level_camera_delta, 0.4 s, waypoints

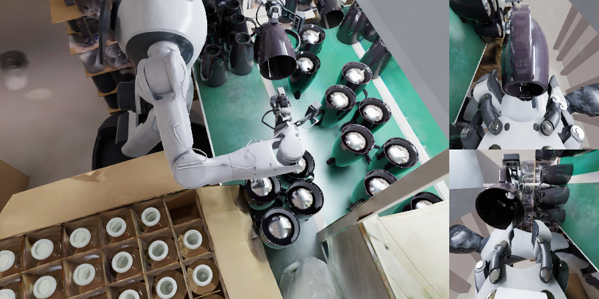R 198 821 637, -3 2 100, 1 100 -2, 36. L 184 763 866, -11 0 -99, 0 -100 0, 90. Camera 1147, 0 89 45, 100 0 0

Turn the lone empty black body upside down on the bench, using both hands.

R498501517501498500499 L500498500500500500459
